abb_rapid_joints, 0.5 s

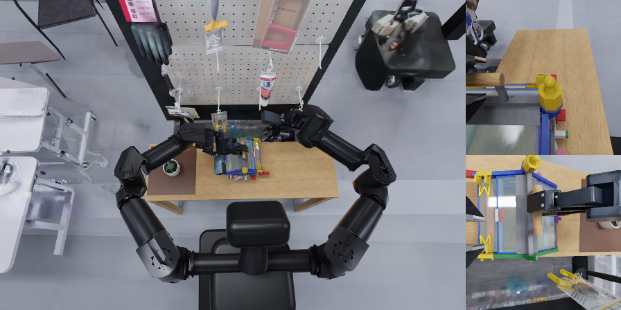R joints -75 -45 78 -97 -30 42 60, 496 -112 312, -1 50 -87, 100 3 0, 25. L joints -77 38 -97 -85 -24 -36 -24, 448 -7 264, 4 -70 -71, -3 71 -71, 34. Camera 63 48 1354, 32 -1 -95, -3 -100 0
T_ROB_R: MoveAbsJ [-75.0,-45.0,77.7,-97.1,-29.6,41.5,60.3], vmax, fine, tool0;
T_ROB_R: g_MoveTo 25.0;
T_ROB_L: MoveAbsJ [-77.3,37.6,-97.1,-84.7,-24.2,-35.6,-23.7], vmax, fine, tool0;
T_ROB_L: g_MoveTo 34.4;

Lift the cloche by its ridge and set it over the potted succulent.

T_ROB_R: g_MoveTo 25.6;
T_ROB_L: MoveAbsJ [-76.6,36.4,-97.3,-83.8,-24.7,-35.0,-23.3], vmax, fine, tool0;
T_ROB_L: g_MoveTo 29.8;
